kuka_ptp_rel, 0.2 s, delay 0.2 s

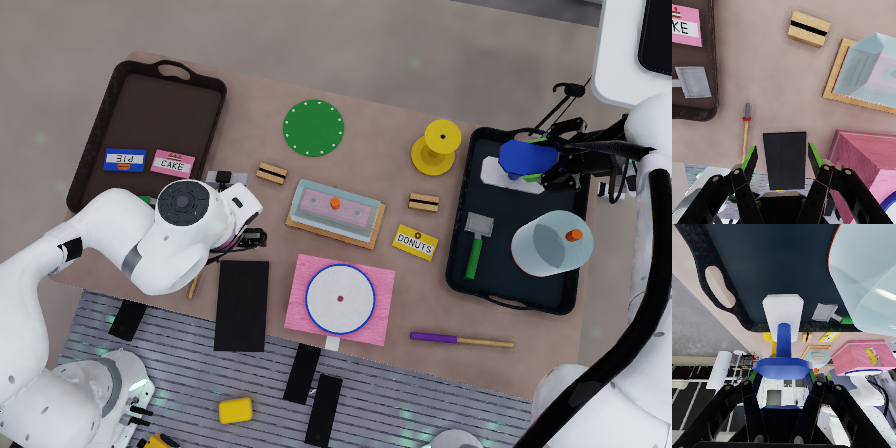R joints 0 20 -12 -93 43 100 66, 639 -381 167, 0 64 -77, -100 0 0, 71. L joints -16 -18 -19 -147 -7 130 -39, 353 172 95, 1 0 -100, 21 -98 0, 82. Camera 232 -73 1048, 21 5 -98, 22 -98 0

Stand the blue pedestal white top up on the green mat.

R: PTP_REL {A1 0.60, A2 -3.31, A3 0.29, A4 -3.88, A5 1.39, A6 1.93, A7 -3.41}
R: GRIP(31.1)
L: PTP_REL {A1 -0.93, A2 -0.15, A3 1.90, A4 -0.07, A5 -3.93, A6 1.65, A7 3.99}
L: GRIP(81.4)
